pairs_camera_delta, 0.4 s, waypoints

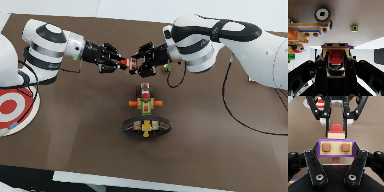R -47 -119 889, -87 24 43, 0 -87 49, 64. L -79 -124 880, 87 26 42, 1 -87 50, 31. Camera 859, -1 -49 -87

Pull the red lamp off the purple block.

R: position x=+24 y=+5 z=+17 rotation rx=-0.1 ry=+0.5 rz=+0.1 grip=-40 | L: position x=-23 y=-10 z=-9 rotation rx=+0.4 ry=+0.1 rz=-1.1 grip=-30
